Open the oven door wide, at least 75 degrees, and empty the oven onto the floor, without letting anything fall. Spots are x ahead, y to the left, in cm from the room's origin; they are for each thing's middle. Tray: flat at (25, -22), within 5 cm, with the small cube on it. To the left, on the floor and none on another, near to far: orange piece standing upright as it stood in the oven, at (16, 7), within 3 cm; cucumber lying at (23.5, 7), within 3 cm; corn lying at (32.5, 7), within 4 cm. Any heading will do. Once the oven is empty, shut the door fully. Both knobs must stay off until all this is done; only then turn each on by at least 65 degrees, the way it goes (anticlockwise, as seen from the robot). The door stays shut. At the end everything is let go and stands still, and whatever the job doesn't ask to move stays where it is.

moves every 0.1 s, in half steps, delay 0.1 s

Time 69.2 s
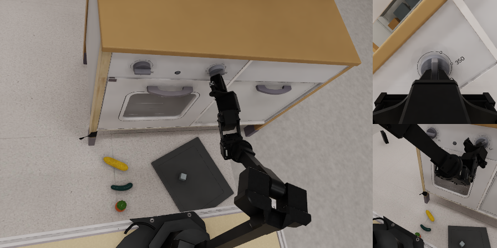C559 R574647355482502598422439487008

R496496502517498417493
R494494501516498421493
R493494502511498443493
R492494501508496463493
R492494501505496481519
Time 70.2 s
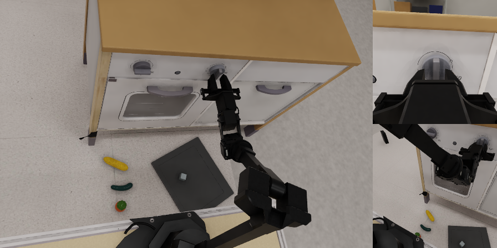C559 R574647355483502598402505483026

R496496499
R497496500
hold
hold
hold
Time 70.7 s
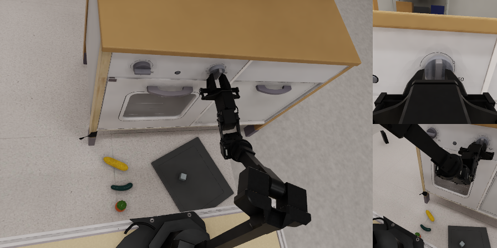C559 R574647355482502598402506482026

hold
R502500491
R504500485
R498500470498500509500
R493502457498502519500
R476502453496502535500
R463502456493502548500
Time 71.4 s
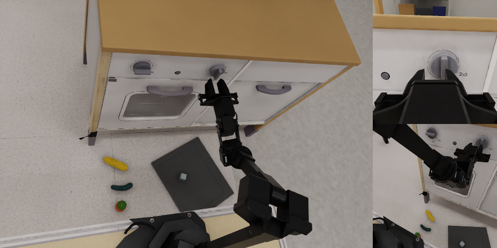C559 R572647350481501598402499481026

R445500467492502559500
R430502476490500568500
R421502481488498571500
R419502483488498571500
R421502481488496571500
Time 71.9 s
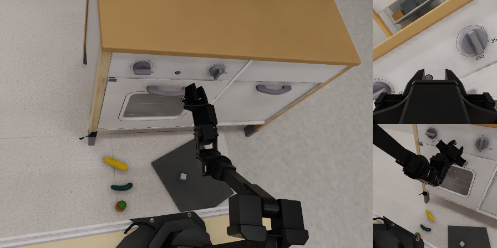C559 R555646344482498598422439485026

R421506481486496570500
R422504483486496570500
R421502481485496572500
R426502491485498565500
R430502496486496557500
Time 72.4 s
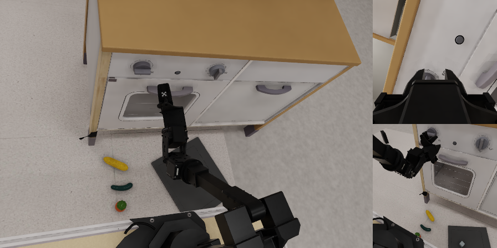C559 R538646340481498598469405492026

R444500510488496544500
R458508521488498531500
R478510528492502517500
R489512530495502506500
R498510522495504504500
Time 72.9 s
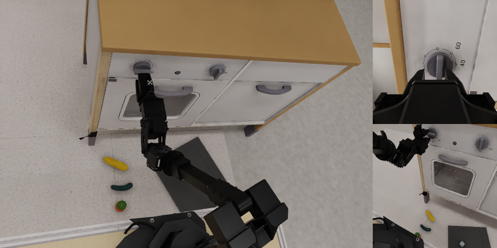C559 R526644344479498598498400497026

R503510515496504502500
R505508509496504502474
R506510505496502502474
R508506503497502500488
R508502503499504502493
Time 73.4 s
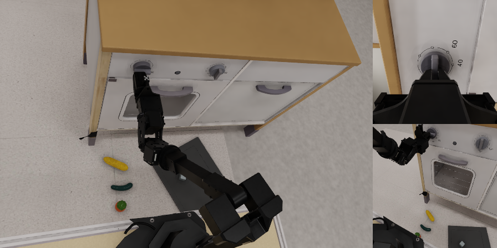C559 R525646346478500598498400500008

R509502502499504502493
R508502503499504502493
R506502502
R506502502
R506502502
R504502501
R504502501
R504502501
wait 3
R502500501503500487493
R502502501505500474493
R502502501509500449493
R500500500514500427493
R500498500515498418493
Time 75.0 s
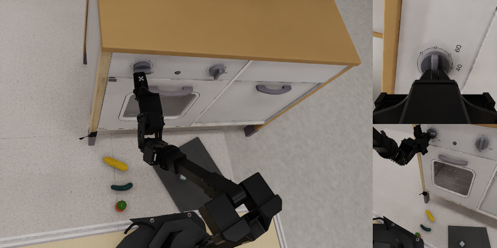C559 R525647346479502598464407494008

R499496502517498417493
R497494500518498415493
R496492499519496414493
R496492499518496418493
R493492499519496421493
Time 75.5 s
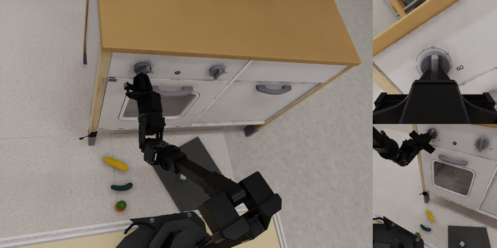C559 R527648346482504598409462485008

R490490500515494441493
R490490500511494463493
R488488499508494481519
R487488497506494492519
R487490497505494496514
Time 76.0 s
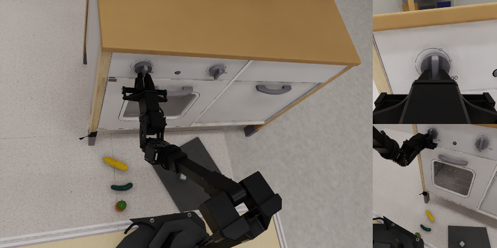C559 R528648347483503599402491484025

R488494496504494498500
R488494496504494498500
R487492497504494498500
R487496497502494497500
R494496498
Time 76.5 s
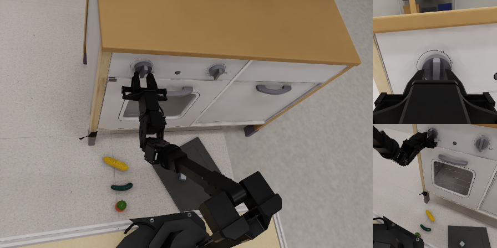C559 R528647347482502598402492483026

hold
hold
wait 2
R502500491
R502500484
R504498465
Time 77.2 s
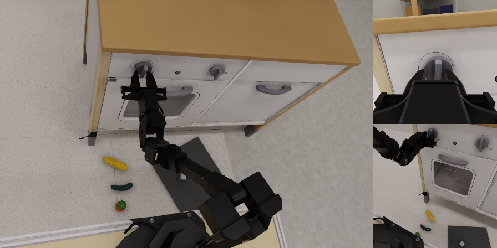C559 R528646346482500598402493482026

R505504448
R507502442
R510502445
R509504456
R506504469
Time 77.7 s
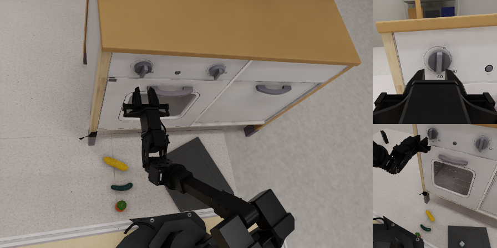C559 R529646334480500598402493480026

R505504484
R503504492
R504506495
R504506495
R502506497
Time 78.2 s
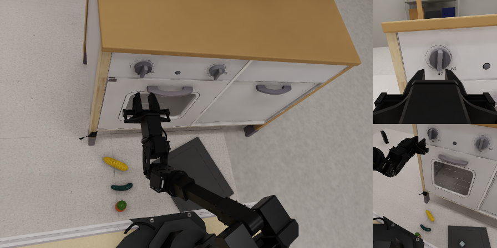C559 R529646333480500598402494480026

R502506497
R502504497
hold
hold
hold
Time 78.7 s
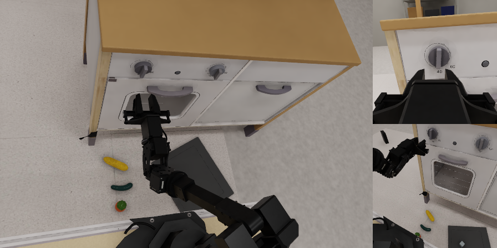C559 R529647332480501598402493481026

hold
hold
hold
hold
hold
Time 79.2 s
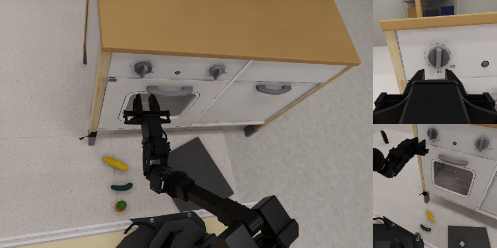C559 R529646332481501598402493481026

hold
hold
hold
hold
hold
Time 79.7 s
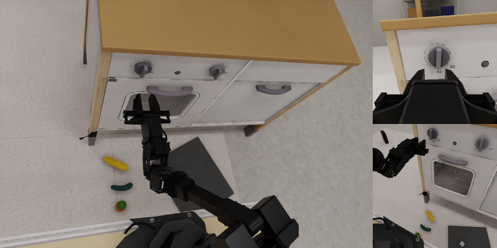C559 R529646332481501598402493481026

done
